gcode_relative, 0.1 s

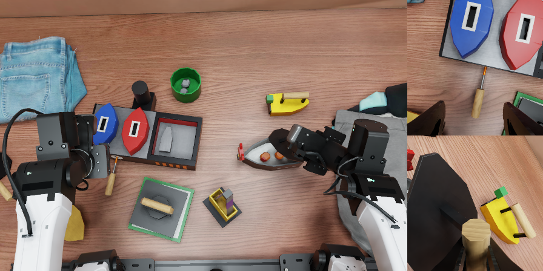R 289 -197 138, 65 44 -62, 76 -44 48, 17. L 248 269 167, 41 3 -91, 3 -100 -2, 52. Camera 25 31 893, 34 -1 -94, -3 -100 0

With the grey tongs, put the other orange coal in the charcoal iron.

T1 G91 G1 X0.0 Y3.8 Z-2.0 A-2.7 B0.0 C-0.1 S0.0
T2 G91 G1 X-1.9 Y15.2 Z0.0 A-0.1 B0.0 C2.5 S51.8
